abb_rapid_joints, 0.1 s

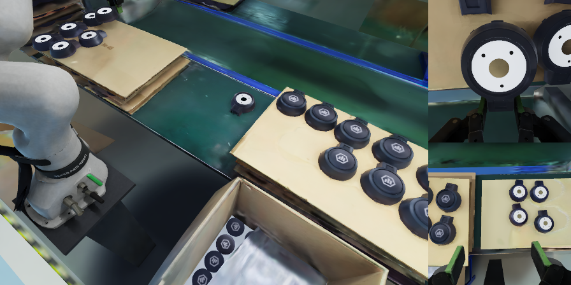R joints -2 -64 -6 -161 -3 127 -5, 350 -523 391, 49 -1 -87, 2 -100 2, 91. L joints 33 45 8 -70 -7 116 -136, 596 944 150, 3 0 -100, 1 100 0, 41. Camera -44 -21 626, 49 32 -81, 57 -82 2
T_ROB_R: MoveAbsJ [-2.3,-63.7,-6.5,-161.0,-3.5,126.9,-5.2], vmax, fine, tool0;
T_ROB_R: g_MoveTo 90.8;
T_ROB_L: MoveAbsJ [33.1,44.6,7.7,-70.5,-6.9,115.9,-135.6], vmax, fine, tool0;
T_ROB_L: g_MoveTo 41.5;

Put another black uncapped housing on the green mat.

T_ROB_L: MoveAbsJ [33.1,45.1,7.9,-68.2,-6.4,112.7,-135.9], vmax, fine, tool0;
T_ROB_L: g_MoveTo 1.7;
